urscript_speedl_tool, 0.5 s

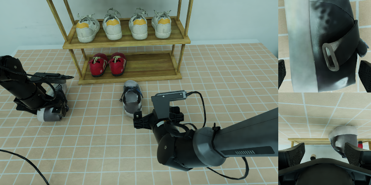R 37 429 316, -14 52 84, -99 -1 -15, 86. L -324 452 334, 1 99 16, 99 0 -10, 95. Camera 496, -2 73 68, 100 2 0

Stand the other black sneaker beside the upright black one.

speedl(in_tool([0.051, 0.083, 0.003, 0.07, -0.09, 0.00]), a=5) # right
rq_move(33) # right
speedl(in_tool([0.003, 0.000, -0.016, -0.01, 0.01, 0.00]), a=5) # left
rq_move(174) # left
